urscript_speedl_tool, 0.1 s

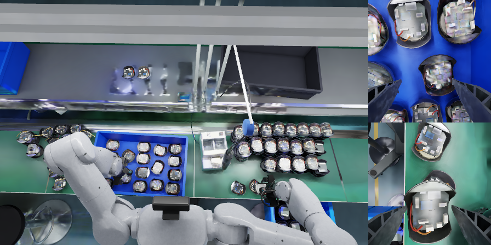R 399 1179 64, -16 98 10, 0 -11 99, 65. L -345 1194 150, 0 100 0, -17 0 -99, 78. Camera 1254, -1 94 35, 100 1 0

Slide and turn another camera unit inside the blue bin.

speedl(in_tool([0.051, 0.008, 0.009, 0.00, 0.00, 0.00]), a=5) # right
rq_move(100) # right
speedl(in_tool([-0.004, -0.050, -0.007, -0.01, 0.04, 0.29]), a=5) # left
rq_move(13) # left
